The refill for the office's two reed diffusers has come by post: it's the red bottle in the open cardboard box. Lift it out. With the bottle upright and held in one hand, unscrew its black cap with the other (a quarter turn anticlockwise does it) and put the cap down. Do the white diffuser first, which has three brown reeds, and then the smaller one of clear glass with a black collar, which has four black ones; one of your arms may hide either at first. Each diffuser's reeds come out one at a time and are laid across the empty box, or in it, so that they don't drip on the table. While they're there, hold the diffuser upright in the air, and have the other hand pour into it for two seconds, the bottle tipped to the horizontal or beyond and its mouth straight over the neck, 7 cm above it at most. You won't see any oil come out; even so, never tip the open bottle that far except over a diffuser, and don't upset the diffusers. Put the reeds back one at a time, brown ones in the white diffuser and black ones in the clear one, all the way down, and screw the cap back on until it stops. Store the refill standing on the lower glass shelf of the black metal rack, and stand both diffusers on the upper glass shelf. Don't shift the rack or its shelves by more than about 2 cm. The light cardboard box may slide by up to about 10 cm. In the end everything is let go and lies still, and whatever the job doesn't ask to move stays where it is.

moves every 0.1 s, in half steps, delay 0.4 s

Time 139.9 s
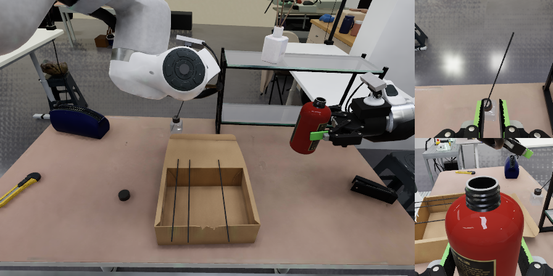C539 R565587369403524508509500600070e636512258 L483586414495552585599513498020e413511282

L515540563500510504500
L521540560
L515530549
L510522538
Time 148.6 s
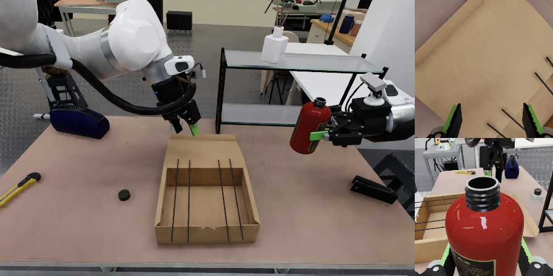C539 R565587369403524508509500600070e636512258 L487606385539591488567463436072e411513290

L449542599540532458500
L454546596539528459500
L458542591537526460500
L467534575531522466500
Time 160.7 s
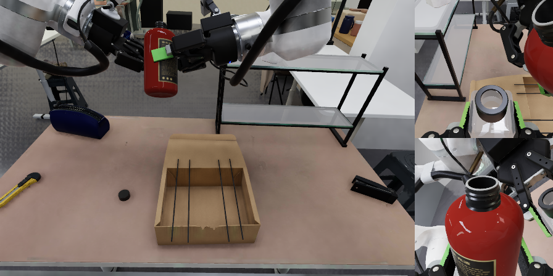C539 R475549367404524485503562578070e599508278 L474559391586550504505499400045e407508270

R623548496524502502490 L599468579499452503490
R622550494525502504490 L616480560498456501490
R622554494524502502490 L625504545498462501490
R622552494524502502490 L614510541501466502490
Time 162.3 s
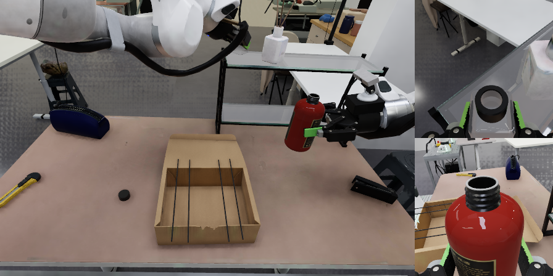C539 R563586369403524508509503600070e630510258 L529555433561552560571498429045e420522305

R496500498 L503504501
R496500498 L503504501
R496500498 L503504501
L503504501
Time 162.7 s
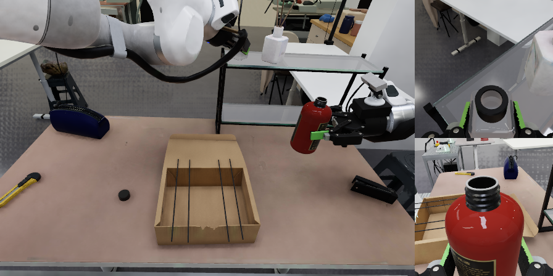C539 R566587369403523509509501600070e630510259 L529558433561551561571499430045e420523306

L503504501
L503504501
L500504500
hold
hold
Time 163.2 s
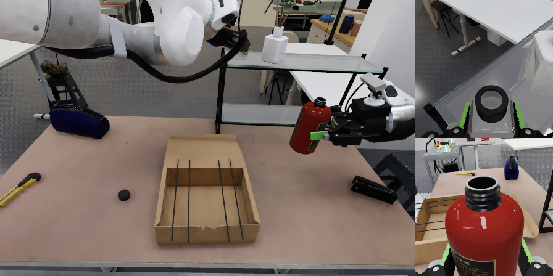C539 R565587369403523508509501600070e630510259 L529558433561551561571499430045e420523306

L500504500500500500522
L500504500500500500522
L500504500500500500522
L498496501502500499514
L500492500500500500506
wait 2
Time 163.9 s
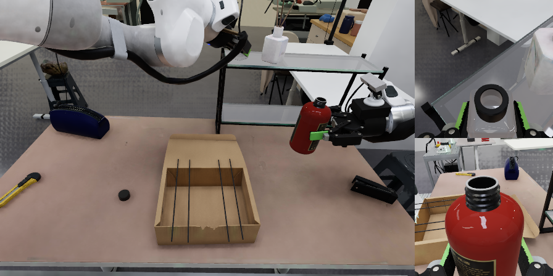C539 R565587369403522508509501600070e630510259 L529560433561552560571499430057e421523306

hold
hold
hold
hold
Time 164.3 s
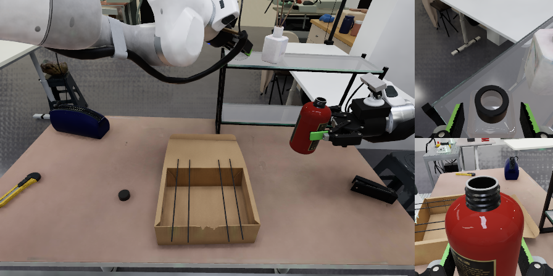C539 R565587369403522508509501600070e630510259 L529559434561552560571499430067e420523306

hold
L480484481
L462468462
L430466423491492508460
L414476399477486513460
L415508392460476523460
L423534399448470530466
L431556408444464535475
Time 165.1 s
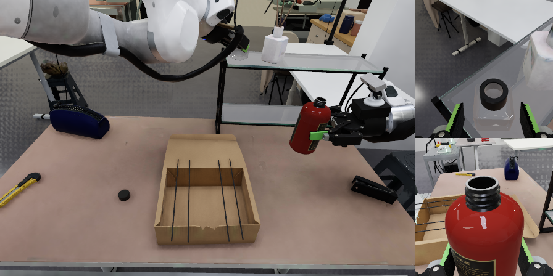C539 R565587369403522508509501600070e630510259 L524555429560552561572498431065e418519300

L436550410446466531484
L439558402445468529494
L441566398444470528500
L451580399447472524500
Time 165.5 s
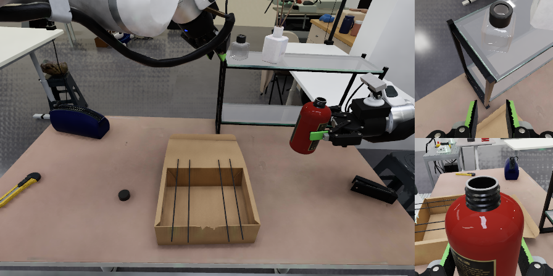C539 R565587369403522508509501600070e630510259 L507558407539578550584493447032e413510280

L459586401450474517500
L469596402454476513500
L472600403455478510500
L478600409460480507500
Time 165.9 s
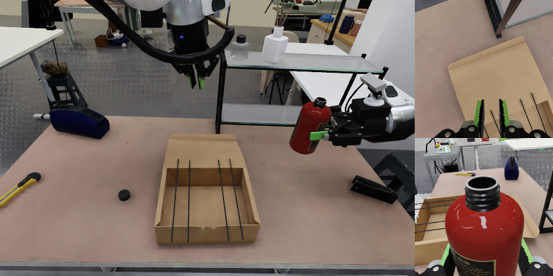C539 R565587369403522508509501600070e630510259 L494571386511597520596495471020e413510279

L481596414462482506500
L484580428470484504500
L487566441474488503500
L491542461482492501500
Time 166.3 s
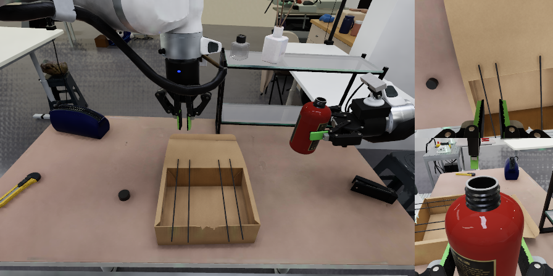C539 R565587369403522508509501600070e630510259 L487591365501599487599497490020e413510281

L495532471487494501500
L498512489496498500500
L500502496
hold
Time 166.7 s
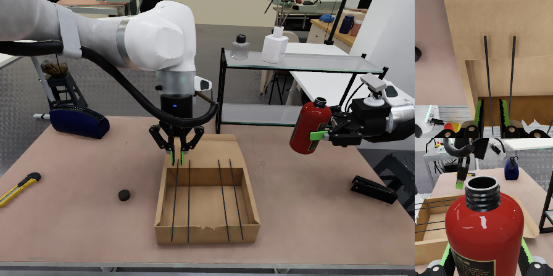C539 R565587369403522508509501600070e630510259 L484608351501594466600500501020e413511283

hold
hold
hold
L498500504
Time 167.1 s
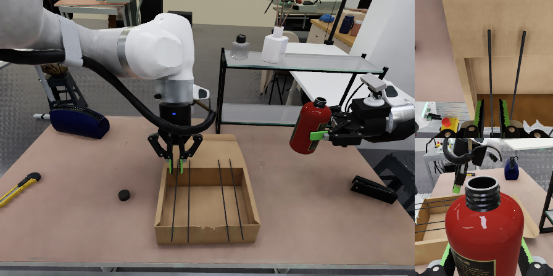C539 R565587369403522508509501600070e630510259 L484610349501593463600500503020e414511284

L497500506
L497500506
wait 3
L502514471
L502528443
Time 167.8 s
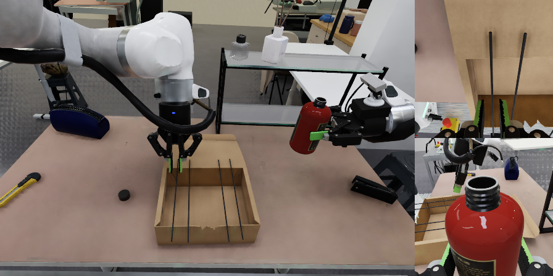C539 R565587369403522508509501600070e630510259 L483610350501593463600500503020e414511283

L504540426
L502540432
L501540462
L502540487
L502522503499500498480
L501508502499500498480
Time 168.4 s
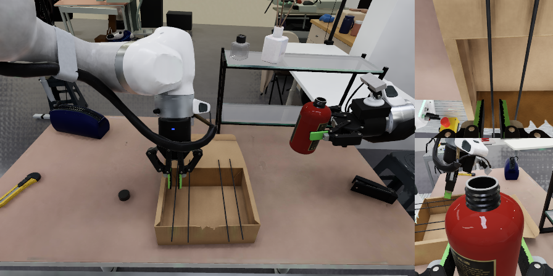C539 R565587369403522508509501600070e630510259 L483616339500593462600501502020e413510278

L500496500500500500483
L499498498500500500492
hold
hold
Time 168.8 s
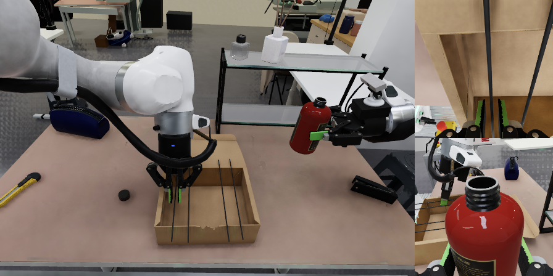C539 R565587369403522508509501600070e630510259 L484622336501592462600500502013e413510277

hold
hold
hold
hold
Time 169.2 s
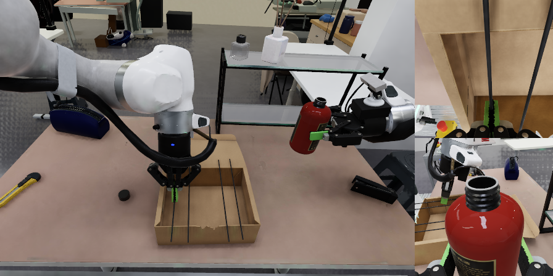C539 R565587369403522508509501600070e630510259 L484622335501592462600500502002e413510277

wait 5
L500472500
L500444500
L505402513511502498498
L511384526521504497498
L520382546537510492498
L525390559548512491498
L529398571556514489498
L528398569556514489498
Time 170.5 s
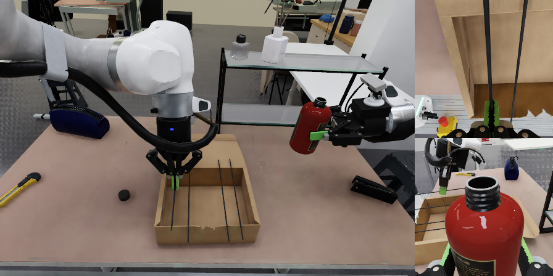C539 R565587369403522508509501600070e630510259 L485608338502595467600498501002e412509271

L528396569553514488498
L529396571553516488498
L531398570550518487498
L534396566550518487498
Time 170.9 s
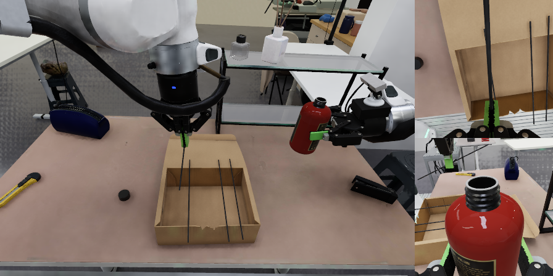C539 R565587369403522508509501600070e630510259 L491584351509600502599491490002e408508258

L532396567548520486498
L533394569547522485498
L533396569545524486498
L536394567545526486498
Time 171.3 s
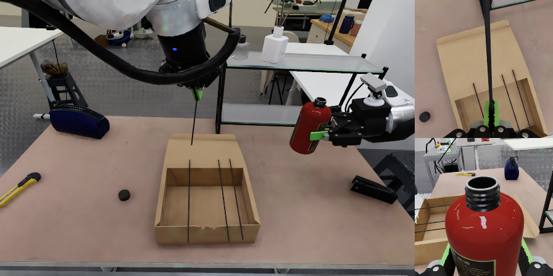C539 R565587369403522508509501600070e630510259 L497561365522590538596488473002e406509250

L538400561540526486498
L534406559538524485498
L528424548531520489498
L526436541526518492498
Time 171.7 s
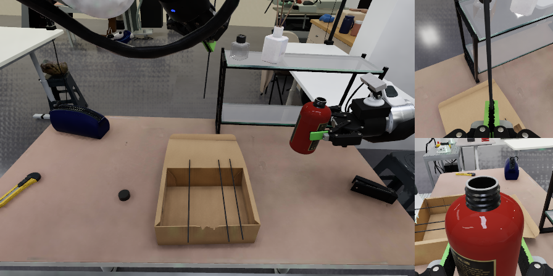C539 R565587369403522508509501600070e630510259 L504538379539569561588491454002e405509250

L519456528516514495498
L514468520511508496498
L508488507505504497498
L505496501
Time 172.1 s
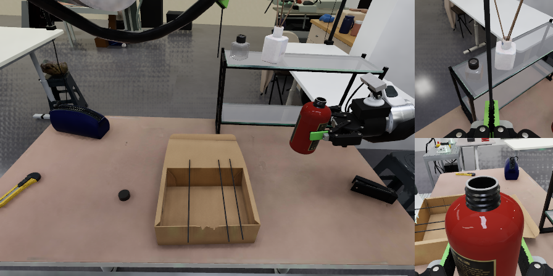C539 R565587369403522508509501600070e630510259 L510519390555547569579498439002e405508257

hold
hold
hold
hold
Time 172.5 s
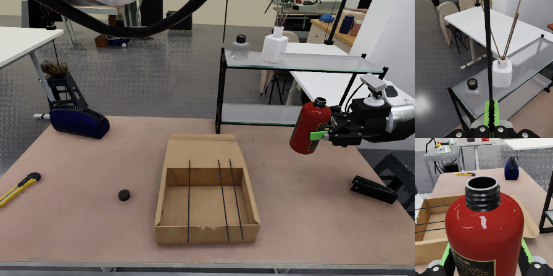C539 R565587369403522508509501600070e630510259 L512513393560541569576500435002e405508261

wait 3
L513500530
L522500559500498500498
L542500605502494499498
L551496625503492498498
L554492626503494498498
L549494617502494499498
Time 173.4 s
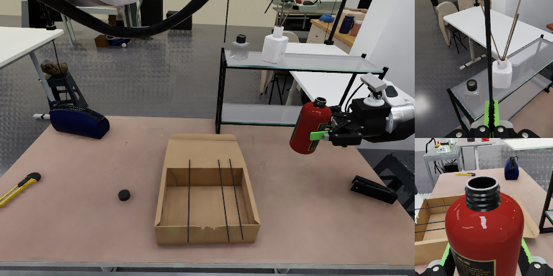C539 R565587369403522508509501600070e630510259 L514514396560541569576500435002e406508265

L537492587
L531492570500496500498
L517502541
L510510525
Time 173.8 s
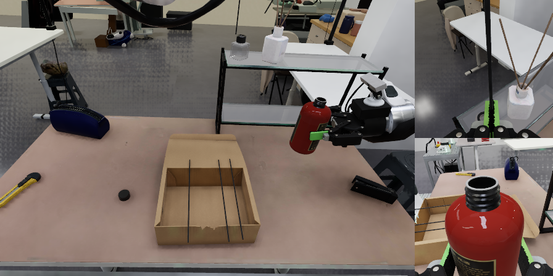C539 R565587369403522508509501600070e630510259 L523514421557539572578500438002e416513287

L504518507
L499518503
L500522500
L497520499
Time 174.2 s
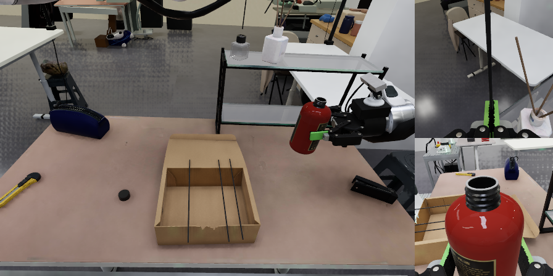C539 R565587369403522508509501600070e630510259 L529515433556539573580500439002e423520300

L496516498
L496514498
L497508499
hold
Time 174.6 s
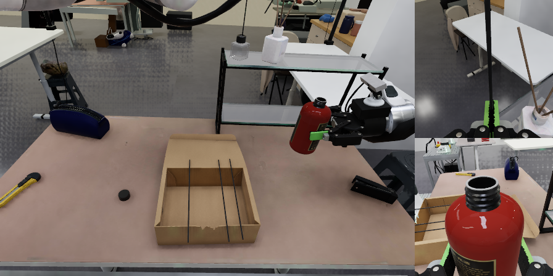C539 R565587369403522508509501600070e630510259 L529519434556539573579500439002e423521301

hold
hold
L498512501497498499498
L498526504493496500498
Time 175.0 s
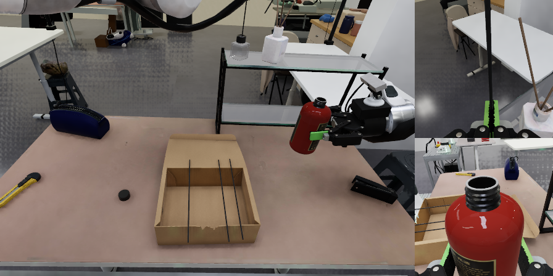C539 R565587369403522508509501600070e630510259 L529521434556539573579500439002e423520300

L500536512484494500498
L501532518478492501498
L501528518474492503498
L502528515474492503498
L503526510478494501498
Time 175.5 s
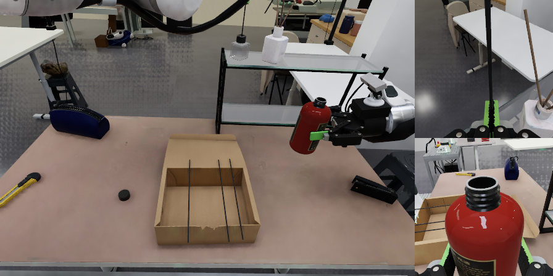C539 R565587369403522508509501600070e630510259 L529525434555541573581497441002e423521301

L503522510482494501498
L503512505491498501498
hold
hold
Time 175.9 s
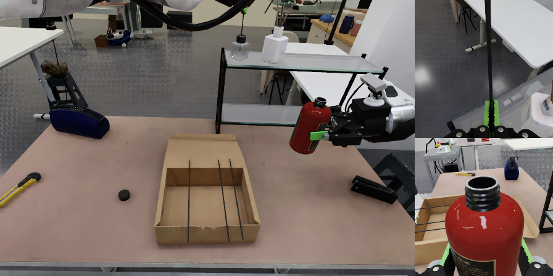C539 R565587369403522508509501600070e630510259 L529532437549555567584489447002e426524305

hold
hold
L500500500500500500514
L500500500500500500512
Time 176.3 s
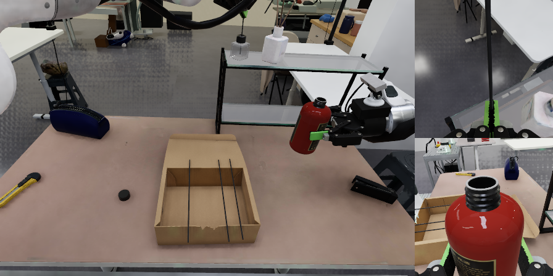C539 R565587369403522508509501600070e630510259 L529534438548559565585486449002e428526307

L500500500500500500510
hold
hold
hold
hold
